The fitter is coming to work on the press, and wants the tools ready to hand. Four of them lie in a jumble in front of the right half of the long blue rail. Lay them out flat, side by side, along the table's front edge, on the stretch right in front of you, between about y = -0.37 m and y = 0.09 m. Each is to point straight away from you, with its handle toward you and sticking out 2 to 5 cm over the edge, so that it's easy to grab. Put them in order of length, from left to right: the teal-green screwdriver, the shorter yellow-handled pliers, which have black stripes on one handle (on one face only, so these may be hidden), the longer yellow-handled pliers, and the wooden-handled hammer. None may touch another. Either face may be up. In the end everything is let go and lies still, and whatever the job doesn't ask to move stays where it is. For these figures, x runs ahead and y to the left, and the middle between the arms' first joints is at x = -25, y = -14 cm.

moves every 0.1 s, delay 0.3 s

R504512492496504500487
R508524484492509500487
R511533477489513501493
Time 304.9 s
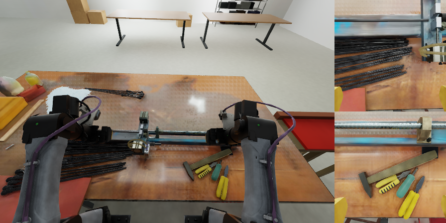C546 R563625330502590544600498500093 L429621333502586550600499499093

R514531473490516500500
R515522475493516499500
R515521475493516499500
R515524475492517500500
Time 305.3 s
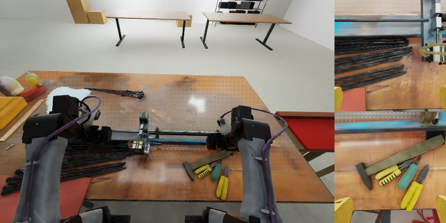C546 R565637325502595531600500493081 L429621333502586550600499499093

R514524475492516500500
R514526474491516500500
R514526474491516501500
R514524475492515501500
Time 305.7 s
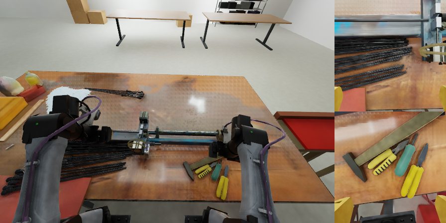C546 R569647317504598518598500479081 L429621333502586550600499499093

R513526475492515501500
R513528475492514501500
R512528474492514501500
R510518481495510500500
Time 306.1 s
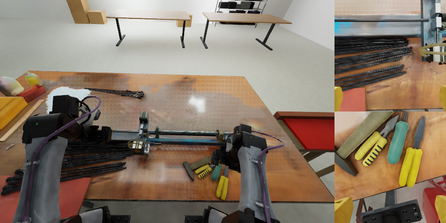C546 R572657310503600506594499466081 L429621333502586550600499499093

R509514485498507499500
R508513487499505499500
R507514486499504499500
R506511487499503498500
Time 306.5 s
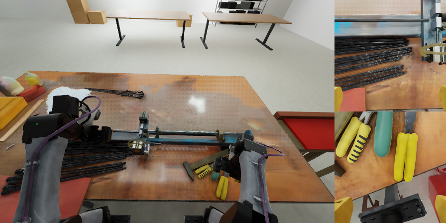C546 R575665305501600499590499457081 L429621333502586550600499499093

R505508489
R504506490
R504504491500500498500
R504504491
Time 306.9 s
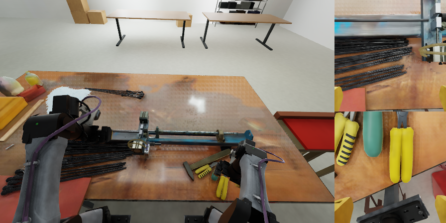C546 R577671301500600497588499452081 L429621333502586550600499499093

R504504491
R503504490499500499500
R503502492
R502499493
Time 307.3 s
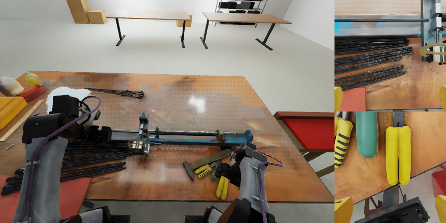C546 R578674300500600497587499451081 L429621333502586550600499499093

R501498494
R500497494
R500497493
R500497493
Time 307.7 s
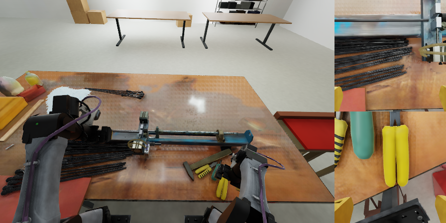C546 R578675300500600498587499450081 L429621333502586550600499499093

R500497493
R500497493
R500497493
R499498494
R498499494
R498500495
R498500496
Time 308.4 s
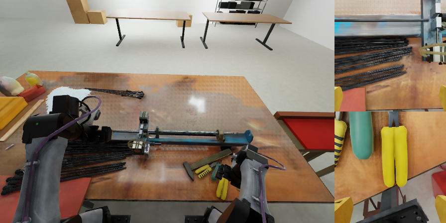C546 R579674300501600499587498451081 L429621333502586550600499499093

R498499496
R498499496
R498499496
R498500496
R498500496
R498499496
R497500496
R497500496
R498511495
R498522494498499501500
R499535495
R502538500
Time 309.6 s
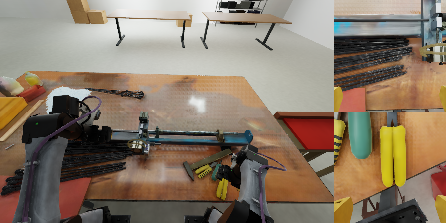C546 R579675299501600498587498451081 L429621333502586550600499499093

R505536504502499498500
R507524507503499498500
R508521508503499498500
R507520508502499498500
